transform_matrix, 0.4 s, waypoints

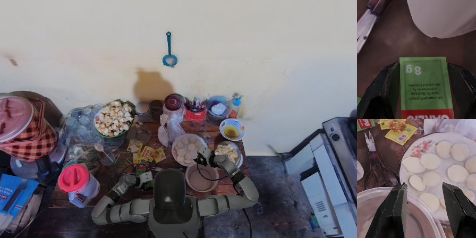R 280 -126 139, 43 66 -62, 83 -55 0, 37. L 179 117 24, 12 -71 -70, -98 -18 2, 51. Camera -166 -8 1190, 55 -2 -83, -3 -100 1
right matrix: 0.345 0.834 0.430 0.280 0.516 -0.551 0.656 -0.126 0.784 -0.005 -0.621 0.139; gripper: 0.037
left matrix: 0.145 -0.983 0.116 0.179 -0.684 -0.184 -0.705 0.117 0.715 0.023 -0.699 0.024; gripper: 0.051

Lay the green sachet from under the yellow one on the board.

right matrix: 0.347 0.834 0.429 0.280 0.516 -0.552 0.655 -0.126 0.783 -0.006 -0.622 0.139
left matrix: 0.142 -0.981 0.131 0.182 -0.694 -0.193 -0.694 0.120 0.706 0.008 -0.708 0.024; gripper: 0.041
